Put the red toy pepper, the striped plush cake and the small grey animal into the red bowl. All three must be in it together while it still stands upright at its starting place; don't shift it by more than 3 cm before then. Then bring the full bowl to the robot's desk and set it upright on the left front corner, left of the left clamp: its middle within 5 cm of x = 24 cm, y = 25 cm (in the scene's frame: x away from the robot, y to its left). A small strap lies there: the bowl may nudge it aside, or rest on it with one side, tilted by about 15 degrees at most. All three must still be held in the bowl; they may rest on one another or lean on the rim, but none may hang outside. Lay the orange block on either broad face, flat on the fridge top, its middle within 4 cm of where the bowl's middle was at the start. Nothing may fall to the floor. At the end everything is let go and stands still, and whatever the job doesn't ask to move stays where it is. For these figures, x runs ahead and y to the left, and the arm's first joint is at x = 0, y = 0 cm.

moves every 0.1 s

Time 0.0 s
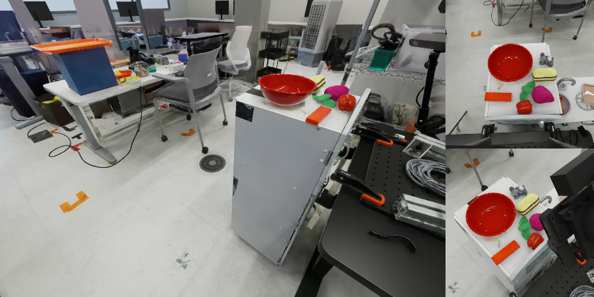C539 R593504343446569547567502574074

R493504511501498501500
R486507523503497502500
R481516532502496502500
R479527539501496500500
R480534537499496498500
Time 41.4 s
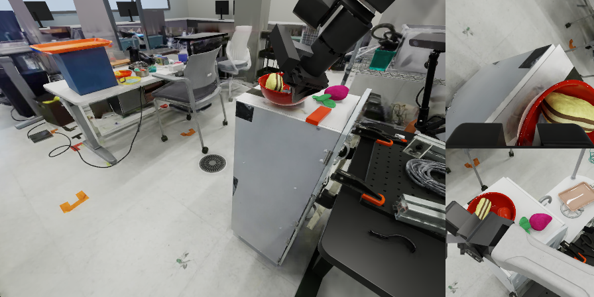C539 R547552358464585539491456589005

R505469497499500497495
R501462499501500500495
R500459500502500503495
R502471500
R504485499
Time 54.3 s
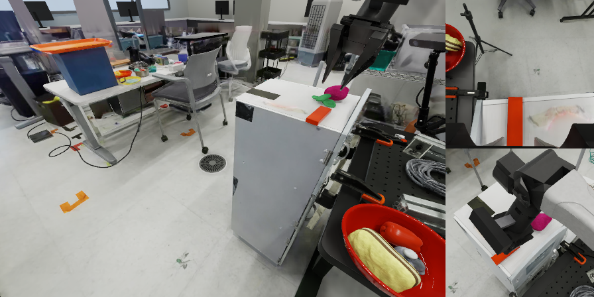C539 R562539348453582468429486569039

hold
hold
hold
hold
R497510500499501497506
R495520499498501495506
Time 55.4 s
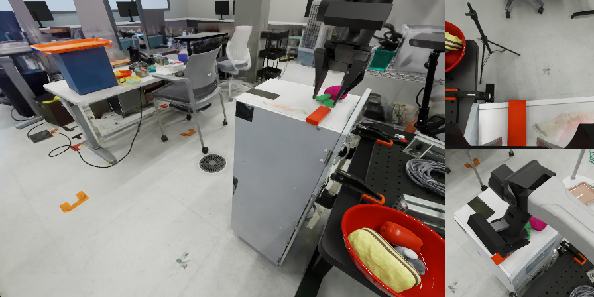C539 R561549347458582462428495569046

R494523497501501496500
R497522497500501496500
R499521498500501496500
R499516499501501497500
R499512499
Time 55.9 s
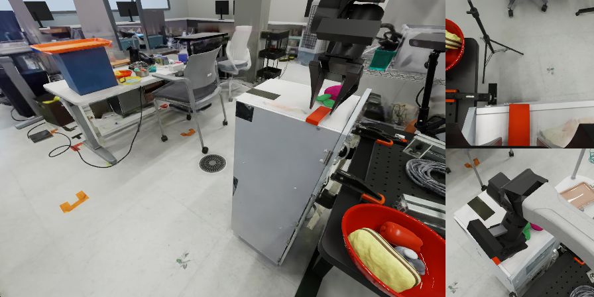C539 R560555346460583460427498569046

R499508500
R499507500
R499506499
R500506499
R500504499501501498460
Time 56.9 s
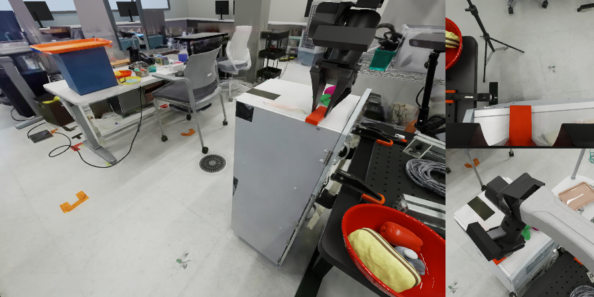C539 R560557346462584461428500569026

R504470491501500501490
R502463492503500503490
R502467495503500504490
R503470497502500504490
R503474497502500504490
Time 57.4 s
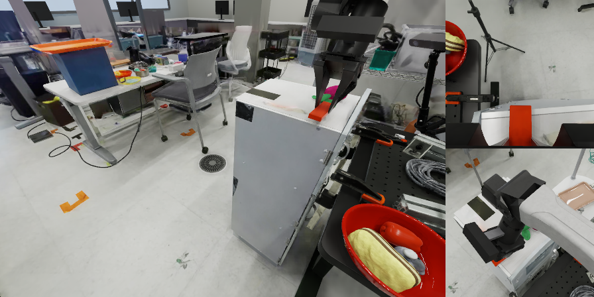C539 R560553344462584461428499569026

R503478498502500503490
R503479498501500503490
R503480498501500503490
R502481498501500503490
R501485499501500503490
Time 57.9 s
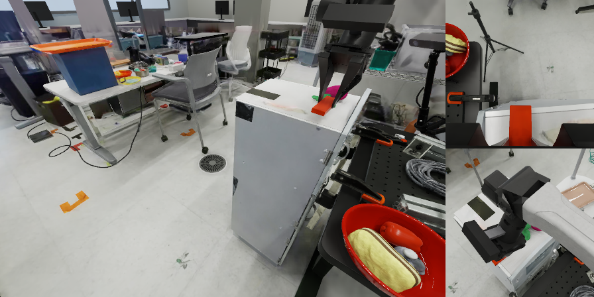C539 R561548344461584463428497569026

R500492500
hold
R499505499
R499505499
R499505499
R499505500
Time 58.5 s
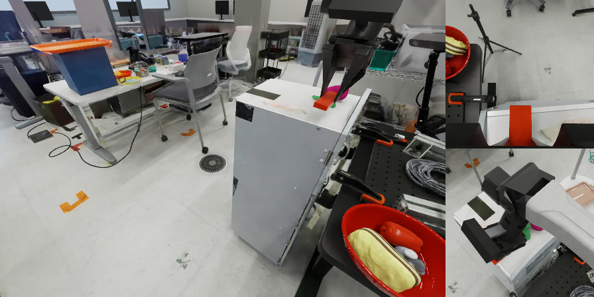C539 R561546343459584463428495569026

R499505500
R500505500
R500505500
R500505500
R500505500
R496504505500506500490
R493502510500512500490
R490501515500519501490
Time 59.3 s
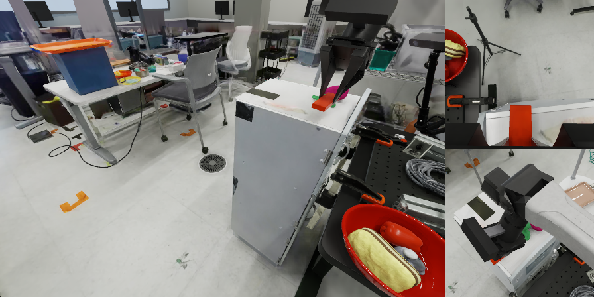C539 R560547344458583464432497573026

R489498519501523502490
R490498521501526501490
R491493524503529501490
R491488526504530502490
R491487528504531503490
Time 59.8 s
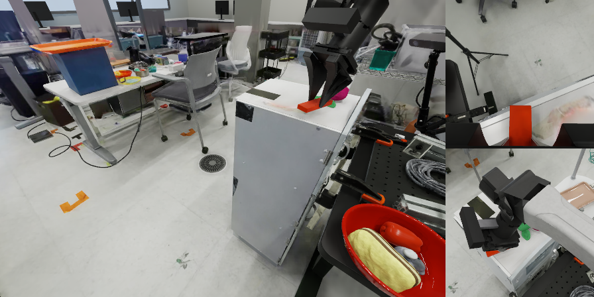C539 R556551348451584475455501589026

R492484528504531503490
R492482528505532504490
R492482528505532503490
R493483528505532503490
R493484528505532503490
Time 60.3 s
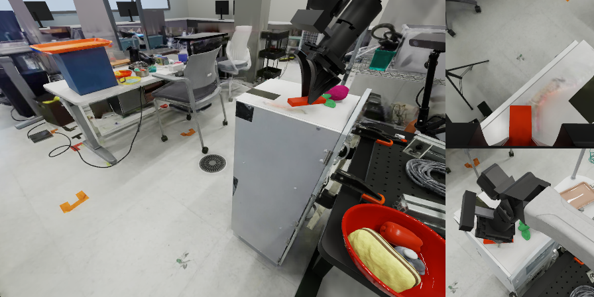C539 R553551355447585493488500599026

R492485528504531503490
R491487529504531503490
R490489529504531502490
R486492532504530503490
R485498532504529502490
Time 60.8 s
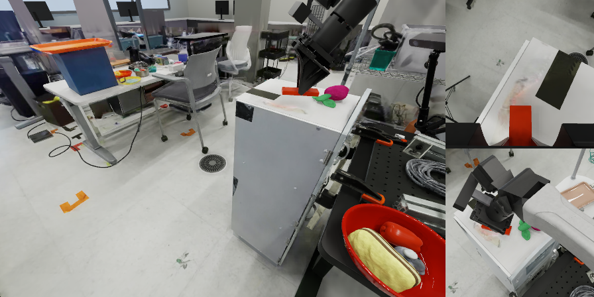C539 R550548364447584514521498598026

R483501533504524504490
R481499533505519506490
R486505526505513505490
R491512518504509503490
R497516510502506501490
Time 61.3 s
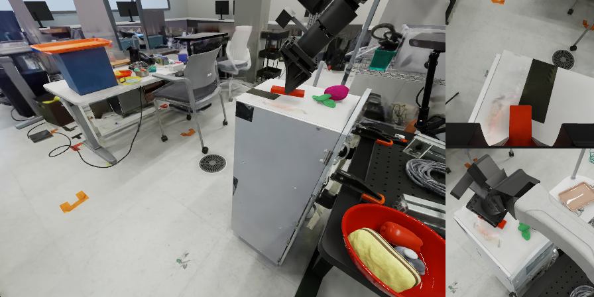C539 R545552371448582524537496593026

R501520505501504499490
R501512505501503499490
R499502506503503500490
R498496507503503501490
R498497506503503501490
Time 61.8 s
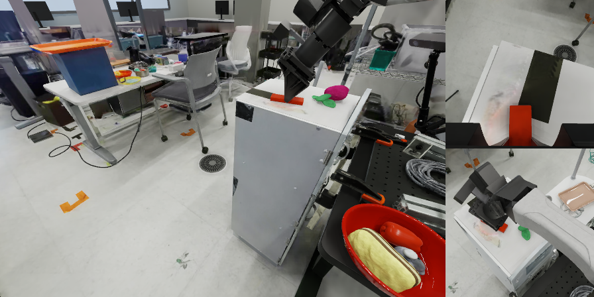C539 R546557370450583523538497592026

R498497506503503501490
R499497506503502501490
R499497505502502501519
R500497504501501500519
R502499500500501499518
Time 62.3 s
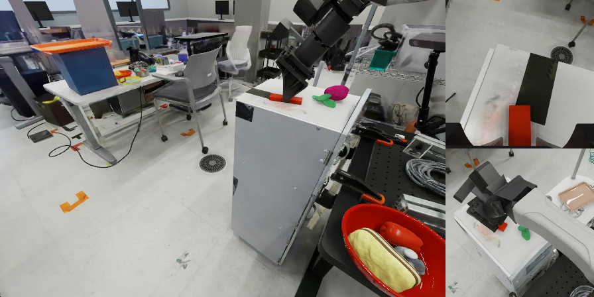C539 R545556372449582526540496592044

R504500497499500498500
R504489495
R505478493499500499500
R510463488500500500511
R516454485500500501511
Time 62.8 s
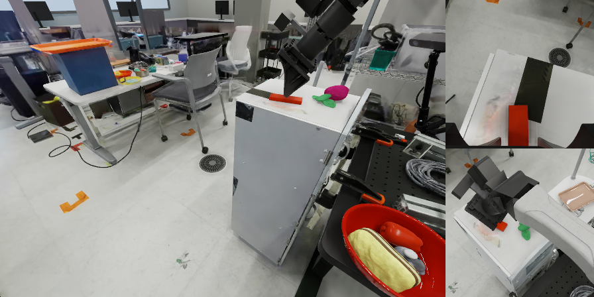C539 R546552371449582527540495591052

R525454479499499500520
R529450476500499500512
R526456478500499501514
R522468482
R516484487
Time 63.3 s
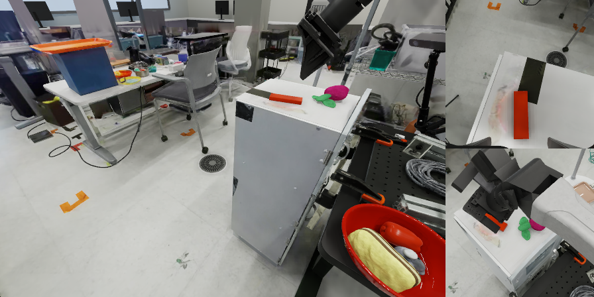C539 R552537367447580529541494591074

R512496489497499496500
R511500490497499496500
R509499491498499497500
R508498494
R508497494
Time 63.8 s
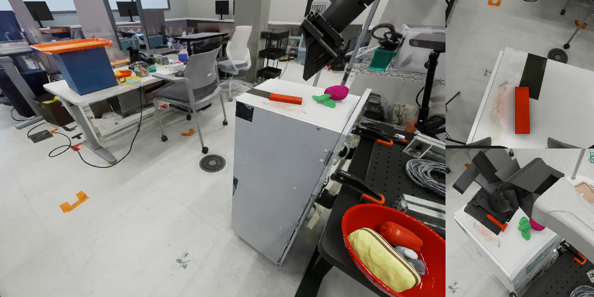C539 R553538366449582527541495591074

R507496494
R505494495
R503494497
R501494499
R499497500
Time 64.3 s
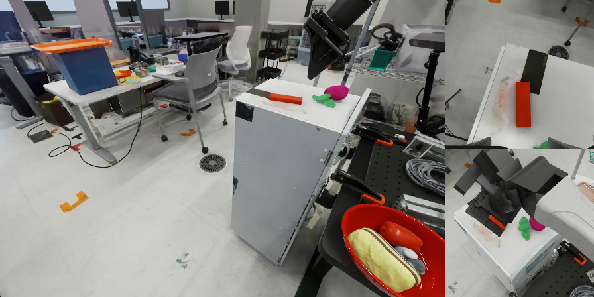C539 R555536364450582527541495591074

hold
hold
hold
hold
hold
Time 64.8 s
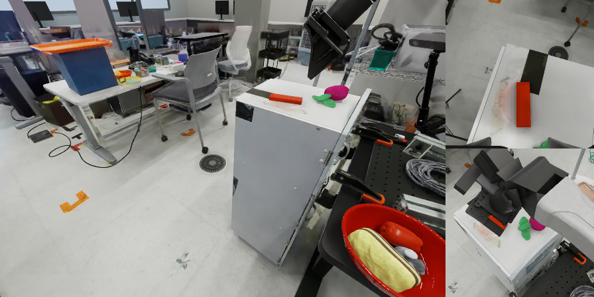C539 R555536364450582527540495591074

hold
hold
hold
hold
hold
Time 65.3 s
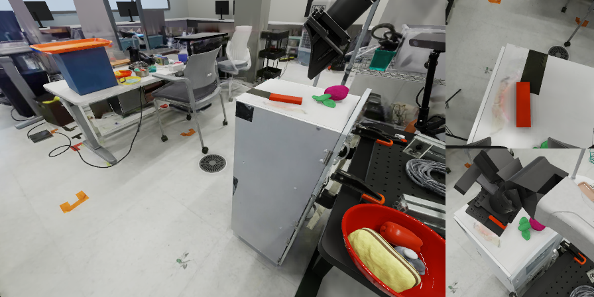C539 R555536364450582527540495591074

hold
hold
hold
hold
hold
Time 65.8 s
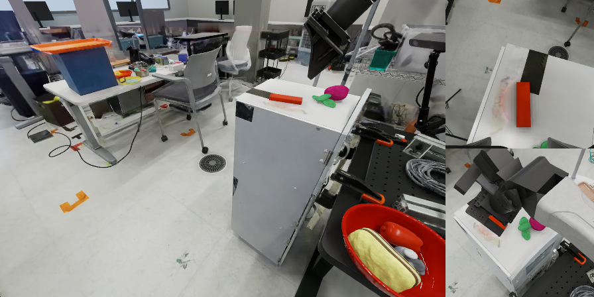C539 R555536364450582527540495591074

done
